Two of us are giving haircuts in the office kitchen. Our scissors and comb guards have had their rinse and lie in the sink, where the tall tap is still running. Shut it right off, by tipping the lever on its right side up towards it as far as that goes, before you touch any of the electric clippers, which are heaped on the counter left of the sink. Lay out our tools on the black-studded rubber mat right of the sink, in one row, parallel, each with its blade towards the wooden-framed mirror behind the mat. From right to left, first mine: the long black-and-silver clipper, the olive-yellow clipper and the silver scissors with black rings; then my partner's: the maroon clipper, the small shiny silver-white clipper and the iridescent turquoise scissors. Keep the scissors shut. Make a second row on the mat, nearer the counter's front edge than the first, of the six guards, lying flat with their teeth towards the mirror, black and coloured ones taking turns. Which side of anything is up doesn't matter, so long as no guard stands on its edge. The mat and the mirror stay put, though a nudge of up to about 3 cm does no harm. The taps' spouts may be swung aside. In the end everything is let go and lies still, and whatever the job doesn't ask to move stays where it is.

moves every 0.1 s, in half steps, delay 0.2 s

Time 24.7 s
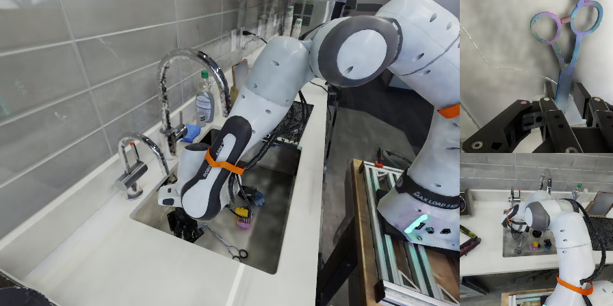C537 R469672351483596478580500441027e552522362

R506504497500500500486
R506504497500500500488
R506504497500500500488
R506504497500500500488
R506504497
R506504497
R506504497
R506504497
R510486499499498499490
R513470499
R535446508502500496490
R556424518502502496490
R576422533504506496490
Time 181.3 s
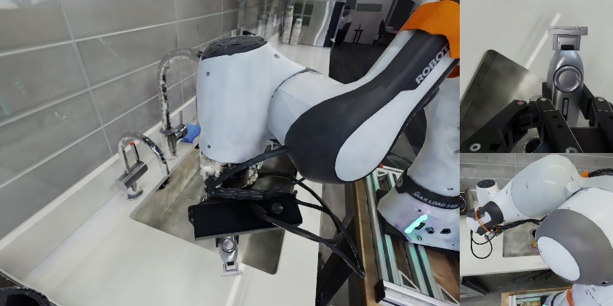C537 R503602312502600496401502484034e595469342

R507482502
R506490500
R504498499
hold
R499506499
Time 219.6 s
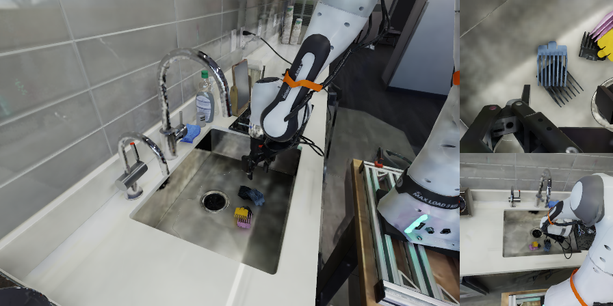C537 R533642403504600493417500445072e584481377

R508498500
R507498502
R507498502
R504496502
R503496500
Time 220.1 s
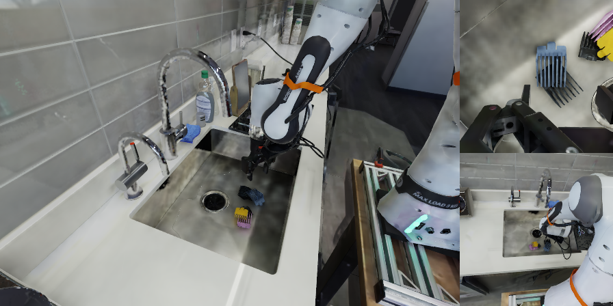C537 R533643403504600494416500446072e583481377

R501496501
R500496500
R504524499493498504500
R510554496486496508500
R509554497486496508500
R510576499481496509494
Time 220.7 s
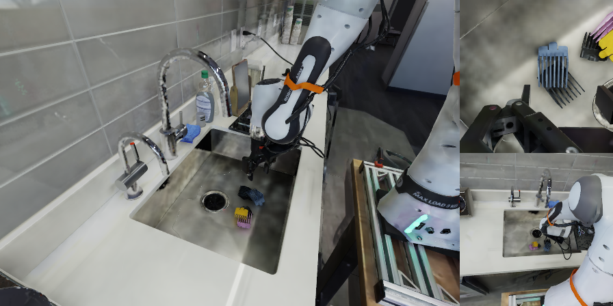C537 R534643403504600494416500445072e583481378

R504586496480494511494
R494576494481496509500
R487570495486496508500
R479562495490498507500
R476556492493498507500
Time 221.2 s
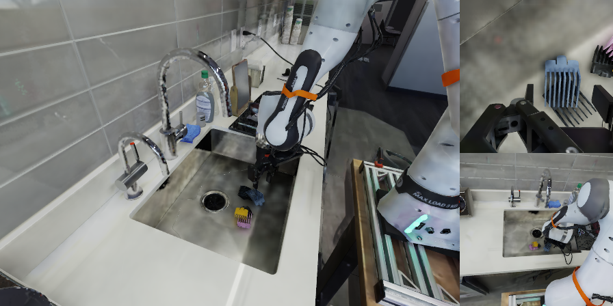C537 R539654402501599486418493444066e582488388

R475554491494500506500
R478542494494500506500
R479538495494500506500
R479536495494500506500
R482534495496500504500
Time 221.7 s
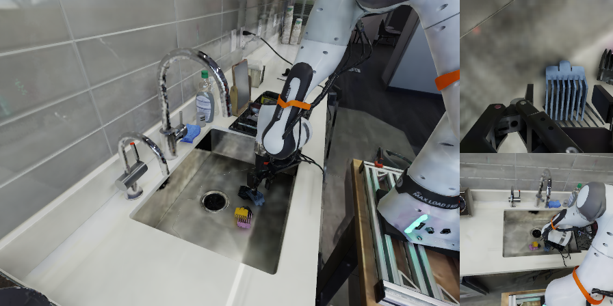C537 R538662401500599484418491443066e579495393

R482530495496500504500
R483530497496500504500
R483530497496500504500
R482532495496498504500
R482532495496498504500
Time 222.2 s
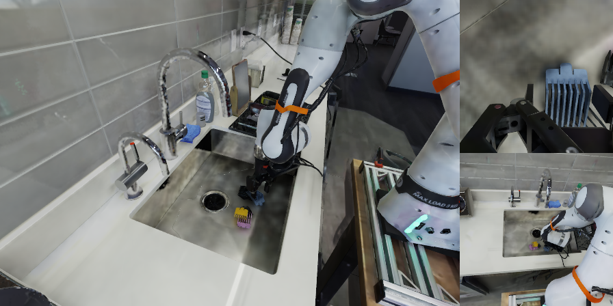C537 R538665400500599484418491444066e578498395

R482526495496498504500
R483520497
R483516497
R483514497
R483512497
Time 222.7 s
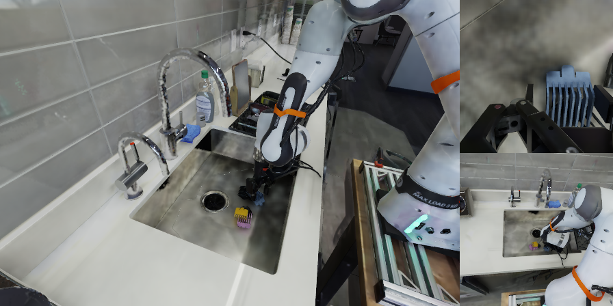C537 R538668400500599484418490443066e577500396

R486512497
R492510500
R496506501
hold
hold
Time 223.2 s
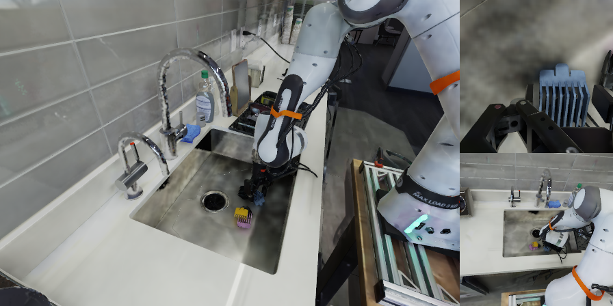C537 R536669400498598482419489443066e576502396

hold
R501496499
R501496499
R501496499
R503496500
R503496500
R503496500
R503496500
R503496500500500500460
R503496500500500500460
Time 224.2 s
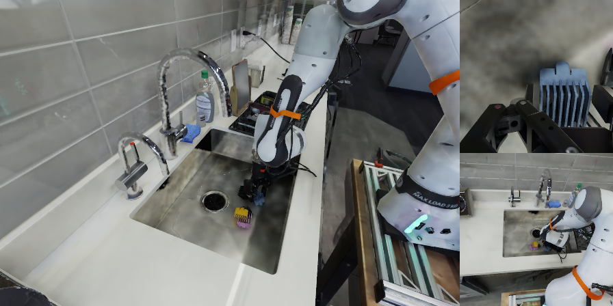C537 R536670400498598482419488443066e576503397

R503496500500500500460
R503496500500500500460
R504498499499500499460
R504498499499500499460
R504498499499500499460
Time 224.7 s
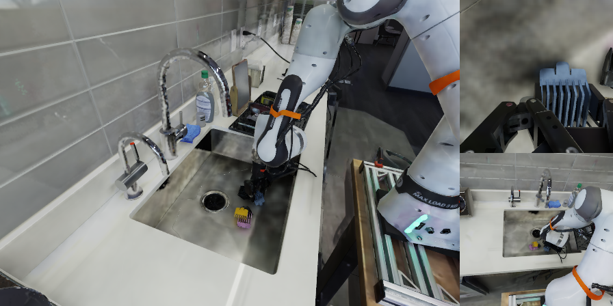C537 R536670400498598482419488443050e576503397

R503498497
R503498497
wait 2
R500476500
R500454500
R507422513503500500490
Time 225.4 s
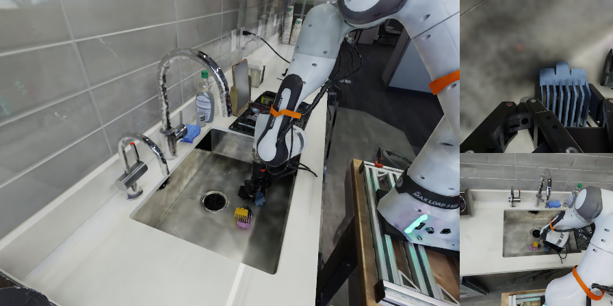C537 R536669400498598481419488443050e577501397

R514398523
R530380543506498500490
R542372562506496500490
R555372575506492500490
R560374583507490502490
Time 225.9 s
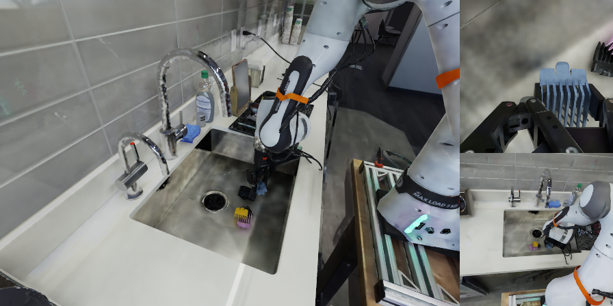C537 R537656404498598483419489443050e583491393

R563376586508486500490
R562380588510482502490
R558384583510480502490
R553390579510480502490
R538424555508484500490
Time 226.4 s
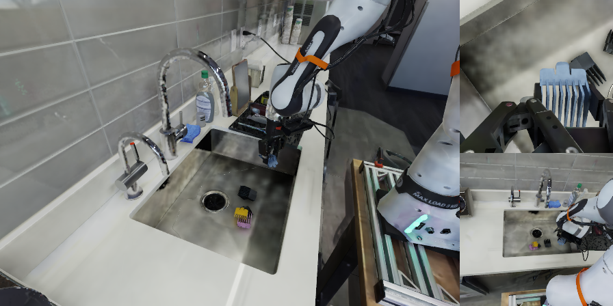C537 R548631421498599486424489436050e600475385

R522456532507490499490
R510484513504494499490
R503500506503494497490
R498504507
R496504510
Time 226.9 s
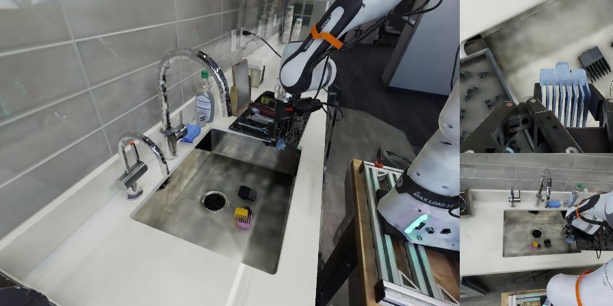C537 R553621427498599488427491433050e607469378

R496504510
R494504508
R493504507
R493504507
R491504505
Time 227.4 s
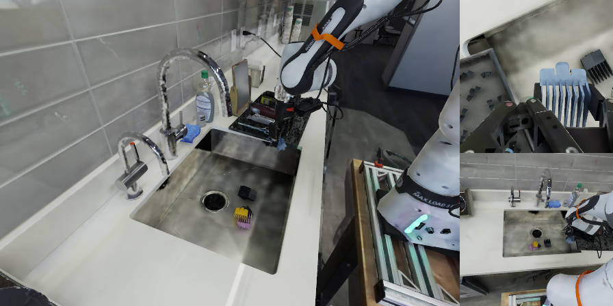C537 R554621427500599489429492431050e607469378

R493504504
R496504504
R497504503
hold
hold
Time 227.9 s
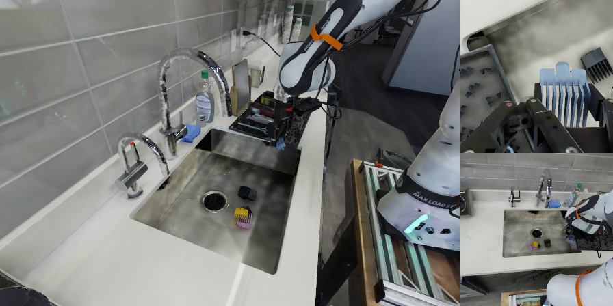C537 R553622428500599489429492430050e607469379

hold
hold
hold
R515490524500498497490
R529482550499494496490
R531480556497494494490
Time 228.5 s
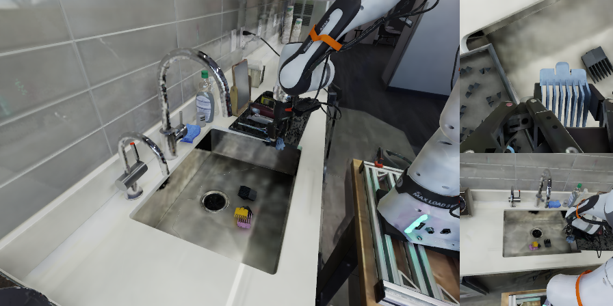C537 R553622428500599489428492431050e606470379

R540476565495492491490
R545474570493488490490
R549474577493486490490
R538480560493488493490
R537484562493488493490
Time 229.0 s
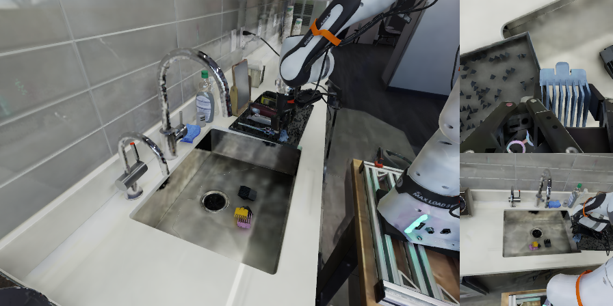C537 R558618439504599490429496429050e608470381

R540484565492486491490
R545482573490484490490
R537486559490486493490
R538490563490488493490
R540492567490486493490
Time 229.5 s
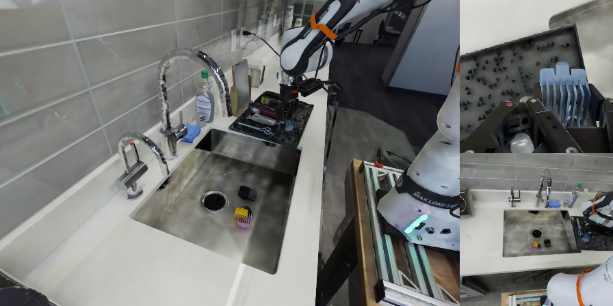C537 R565614452510599489433499426050e608471385

R545492576492484491490
R537494562492488494490
R538496563490488493490
R540498567489486491490
R544498577489484491490
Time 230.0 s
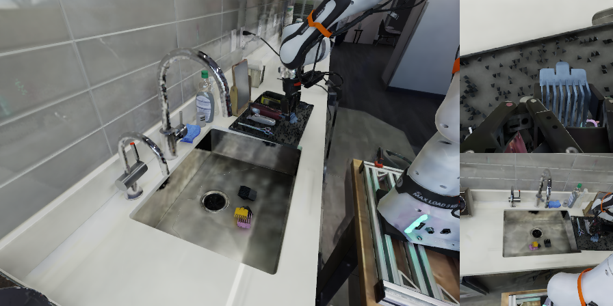C537 R573612465516598488437501422050e608474390

R535500563490488493490
R537502567490488493490
R539504570490486493490
R542502579489486491490
R534502562489488494490
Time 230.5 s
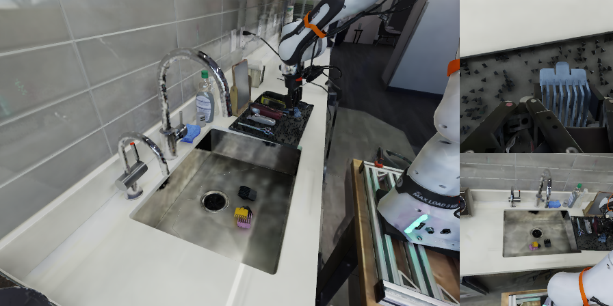C537 R580612477522597487441503419050e607479397

R535502566489488494490
R539502570487488493490
R544502580487486493490
R534502564489488494490
R534506567487488495490
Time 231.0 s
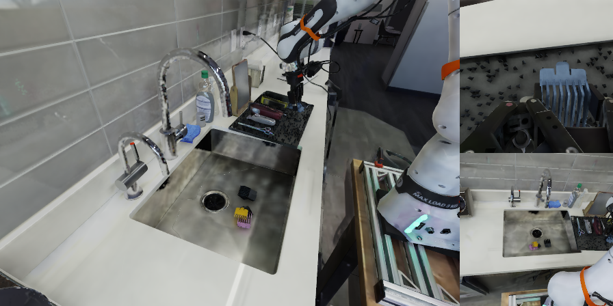C537 R587611490528595486446504416050e605486404

R537506570487488495490
R542504582487486493490
R534504564489490497490
R535514566487490495490
R534522564487490495490
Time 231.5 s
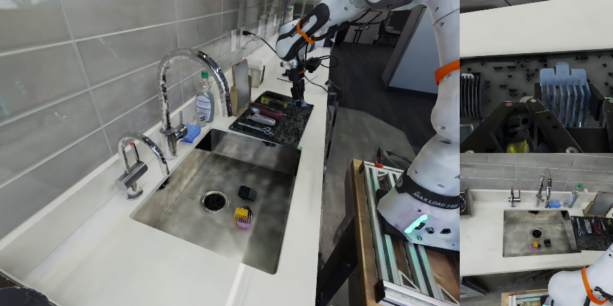C537 R595611504535593485451504413050e604496412

R534524567487488495490
R526522550490490498490
R516532531492492500490
R508538514493496501490
R506538506491496503490
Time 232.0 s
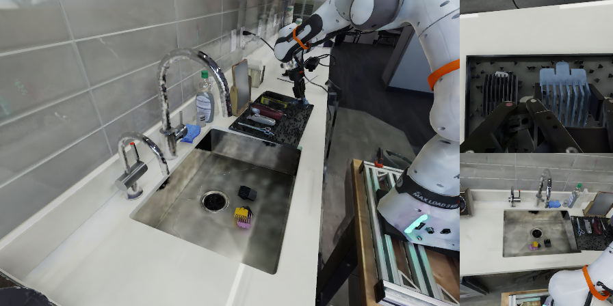C537 R599614513539591484455504411050e604505418

R504536502491496503490
R504526502493496504490
R504522502493496504490
R504518502496498504490
R503518503496498504490
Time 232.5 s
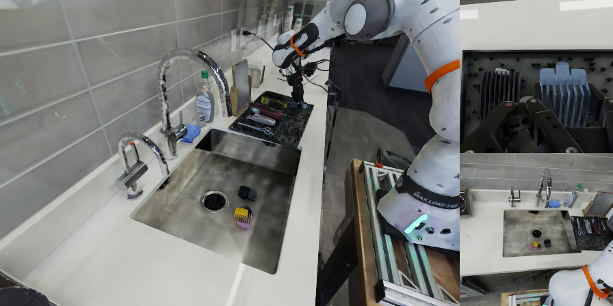C537 R600621514540590483455503411050e603511420

R504520502496498504490
R503524503496498504490
R504520504496498504490
R504516504497498506490
R504510504497498506490
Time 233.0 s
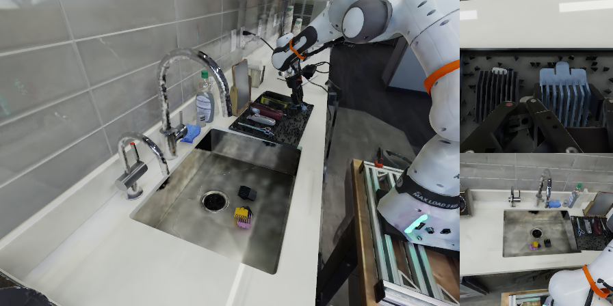C537 R600623514540590482455502411050e603513421

R504506504497498506514
R503504503497498506512
R503504503497498506512
R501506501497498506505
R500506500497498506500
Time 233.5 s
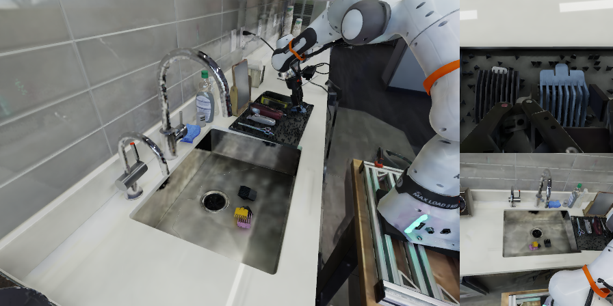C537 R600624514540590482456502410059e603514422

R496506498
R492504497
R492502497
R493500498
hold
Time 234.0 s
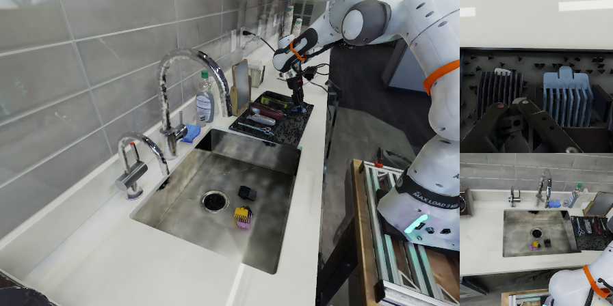C537 R601625515539590482457501410062e604514422

hold
hold
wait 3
R490474504
R480450508
R455430482500500503500
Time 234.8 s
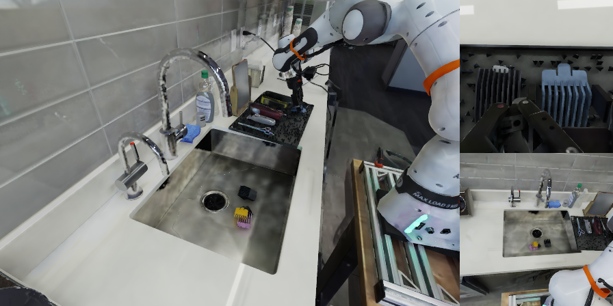C537 R600625515538591482456500410062e604514422

R437420452500498506500
R434432419500498506500
R440446397498498504500
R452464383501498504500
R471478400
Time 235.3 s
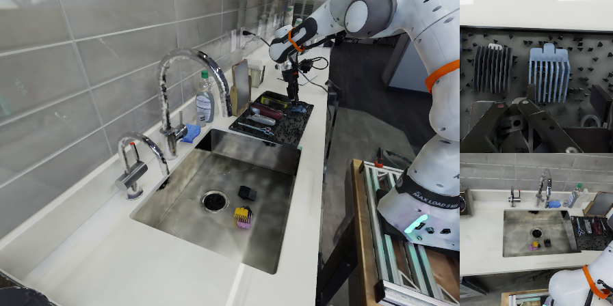C537 R590616513534593484459499409062e603509419

R477482398503502503500
R475482396503502506500
R468482389504502507500
R475480405504502504500
R474478400504502504500
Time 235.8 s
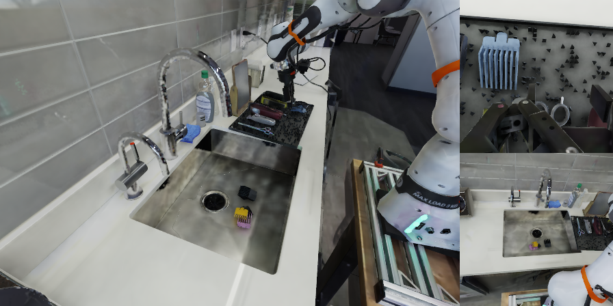C537 R581614500531594484461497408062e602496411

R473478399506502506500
R468480392507502507500
R477480406506502506500
R477480403504502504506
R474480400506502506506
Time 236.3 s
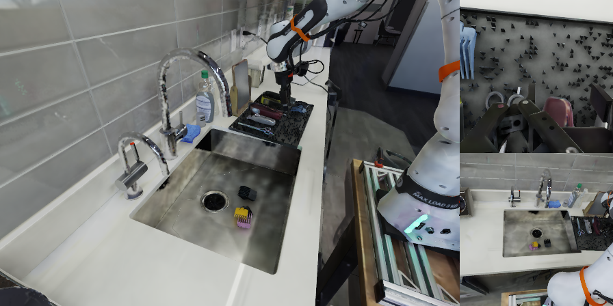C537 R573612487526596486463497407062e602487404

R468480395506502506500
R477482409506502506500
R477482406506502506500
R475482405506502506500
R470482396507502507500
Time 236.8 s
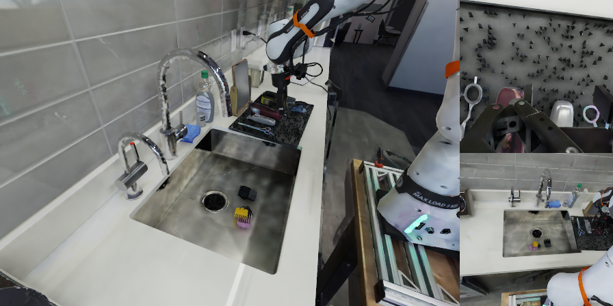C537 R565611472522597488465497406068e603480395

R478484410506502506500
R478492408506502506500
R478500408506502506500
R474510400507500507500
R481508416506502506500
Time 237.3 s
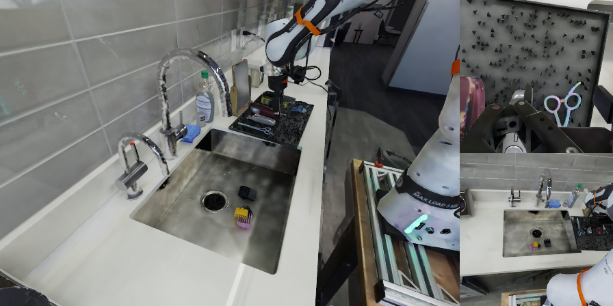C537 R558610460518598490467497406068e603475389

R481518416504500504500
R482528418504500504500
R479538415506500506500
R486532428504502504500
R483536427504502504500
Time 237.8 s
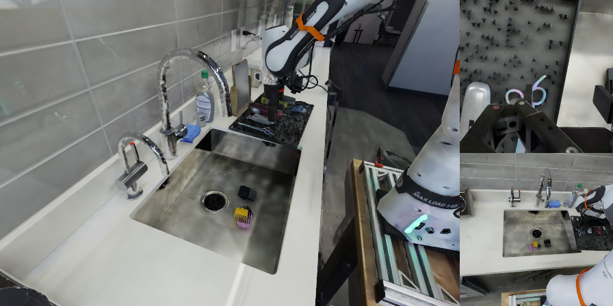C537 R551615448514599492469497405068e602474385

R480540427506502506500
R475550422506502506500
R482544432
R480546430503502503504
R477546430504500504500
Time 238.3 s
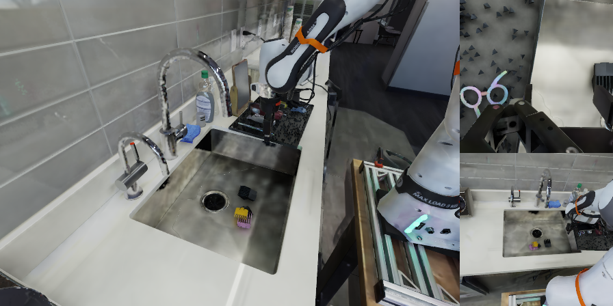C537 R545622437510599495471498404068e600474384

R473550423506500506500
R482540435
R482540432504502504500
R479540432504502504500
R478544427504502504500
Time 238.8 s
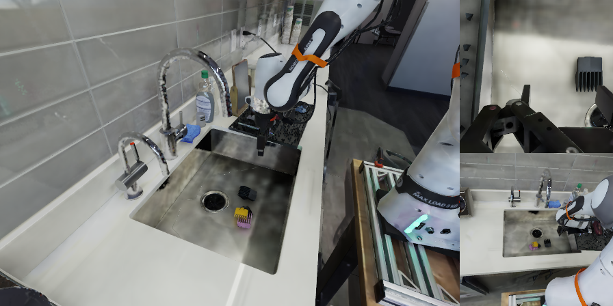C537 R538631426506600496472498404072e595477384

R483538436
R486534442504500502500
R488528450
R494524456507500502500
R497522462507500502500
